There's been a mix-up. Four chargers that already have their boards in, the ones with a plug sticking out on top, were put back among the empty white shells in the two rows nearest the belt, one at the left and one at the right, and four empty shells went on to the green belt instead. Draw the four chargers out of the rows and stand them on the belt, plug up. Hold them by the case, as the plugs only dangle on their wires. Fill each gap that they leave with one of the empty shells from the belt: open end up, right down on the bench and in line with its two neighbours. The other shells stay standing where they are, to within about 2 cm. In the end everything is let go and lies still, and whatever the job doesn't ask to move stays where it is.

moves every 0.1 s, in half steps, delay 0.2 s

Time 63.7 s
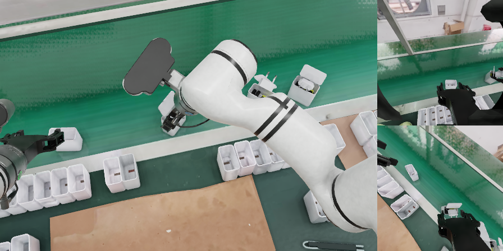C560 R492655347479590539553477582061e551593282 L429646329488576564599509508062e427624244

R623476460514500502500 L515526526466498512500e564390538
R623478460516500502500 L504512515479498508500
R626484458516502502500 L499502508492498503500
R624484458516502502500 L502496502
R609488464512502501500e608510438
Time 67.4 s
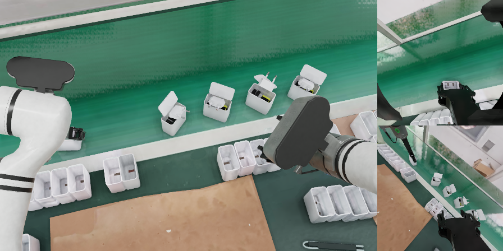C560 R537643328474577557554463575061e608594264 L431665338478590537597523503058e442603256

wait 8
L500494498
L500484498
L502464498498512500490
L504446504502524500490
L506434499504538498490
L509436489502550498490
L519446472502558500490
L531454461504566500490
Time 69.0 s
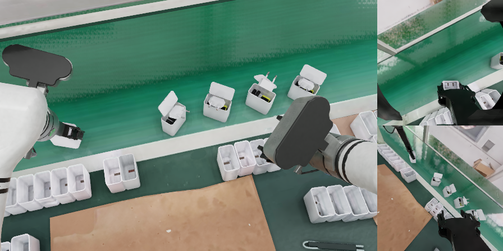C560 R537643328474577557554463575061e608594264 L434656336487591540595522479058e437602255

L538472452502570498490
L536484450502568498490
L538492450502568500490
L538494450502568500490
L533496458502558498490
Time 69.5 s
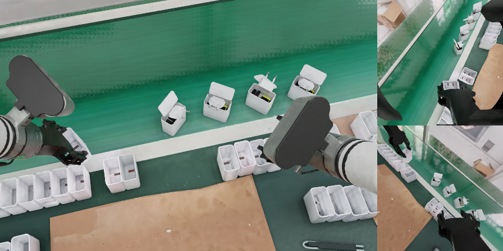C560 R537643328474577557554463575061e608594264 L444650324514591540563522426058e425605251

L528496465500548498490
L517500478500532500490
L507502491502518500490
L502500498502508500490
hold
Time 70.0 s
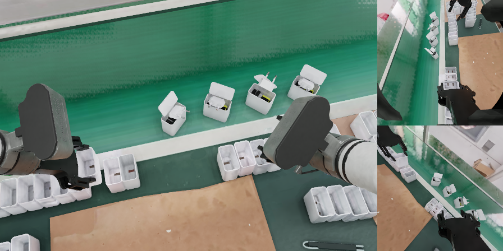C560 R537643328474577557554463575061e608594264 L452650315530591530526522406058e422606249

L500496502
L500496502
L500496502
L500496502
L500496502
L500496502
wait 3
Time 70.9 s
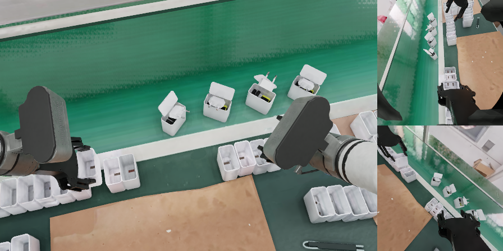C560 R537643328474577557554463575061e608594264 L452650315531590529523523405058e422606249

hold
L500506500
L502512500
L500522500
L500526500
L498536498
L498542498
L498536496
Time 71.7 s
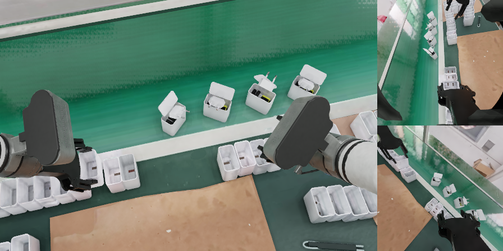C560 R537643328474577557554463575061e608594264 L452654315531590530523523406058e422608248

L498528496
L498526498
L498524498
L498520498
L498518498
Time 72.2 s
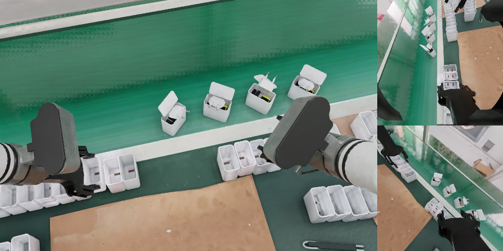C560 R537643328474577557554463575061e608594264 L452660315531590530523523406058e422613247

L498518498
L500518498
L500516498
L500510498500502500514
L500504498
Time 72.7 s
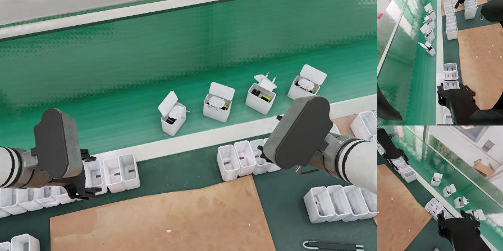C560 R537643328474577557554463575061e608594264 L452664315531590530523523405058e421616246

hold
hold
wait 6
L496496500
L494488497
L488472497
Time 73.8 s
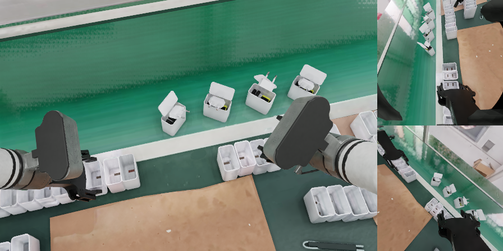C560 R537643328474577557554463575061e608594264 L452665315532590530522523405061e421616246

L484458498
L486434482
L490416463
L498430466
L501454476
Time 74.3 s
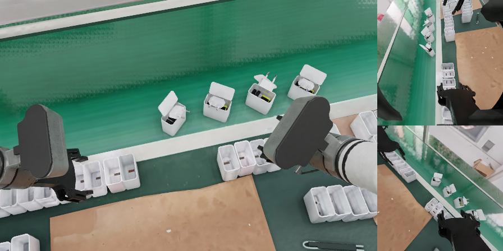C560 R537643328474577557554463575061e608594264 L449658312532590529523522405061e420612246

L501478488
L500490498e490488497
L498496502e491490495
L496496504
L496498502
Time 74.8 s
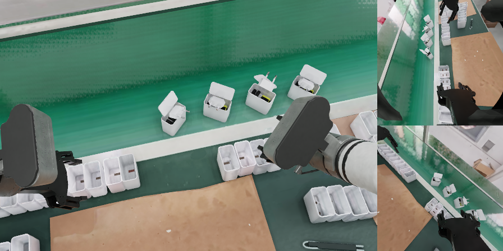C560 R537643328474577557554463575061e608594264 L450647306532590529522523405061e417608245

hold
hold
hold
hold
hold
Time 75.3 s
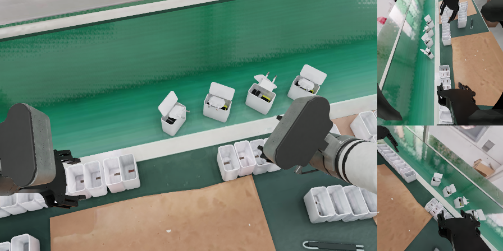C560 R537643328474577557554463575061e608594264 L449647306531590530522523405061e417608245

hold
hold
hold
hold
hold
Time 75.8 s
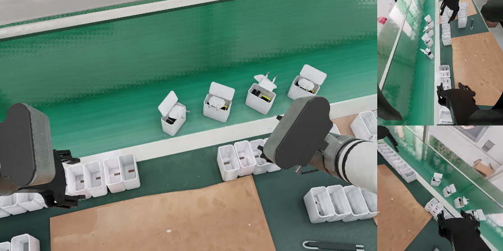C560 R537643328474577557554463575061e608594264 L449647306532590530522523405061e416607245

hold
hold
hold
hold
hold
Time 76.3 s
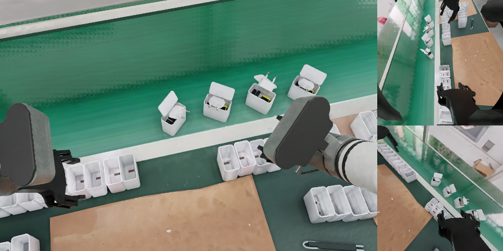C560 R537643328474577557554463575061e608594264 L449647306532590530522523405061e416607245

done
